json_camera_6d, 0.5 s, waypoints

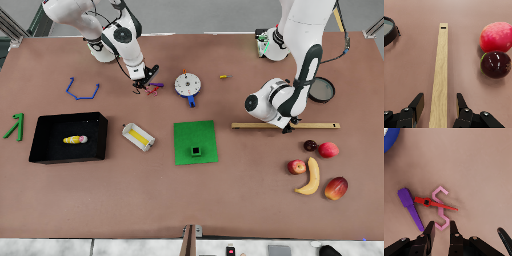R -260 -238 1023, 2 35 94, -52 80 -29, 26. L 514 -20 941, 78 22 59, -2 94 -33, 51. Camera 939, -2 -33 -94
{"right": {"position": [-0.260, -0.238, 1.023], "rotation": [0.854, 0.483, -0.191, -0.519, 0.805, -0.288], "gripper": 0.026}, "left": {"position": [0.514, -0.020, 0.941], "rotation": [0.630, -0.249, -0.735, -0.018, 0.942, -0.334], "gripper": 0.051}}

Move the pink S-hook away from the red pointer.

{"right": {"position": [-0.257, -0.221, 1.062], "rotation": [0.854, 0.486, -0.184, -0.520, 0.806, -0.284], "gripper": 0.027}, "left": {"position": [0.514, -0.020, 0.941], "rotation": [0.630, -0.249, -0.735, -0.018, 0.942, -0.334], "gripper": 0.050}}
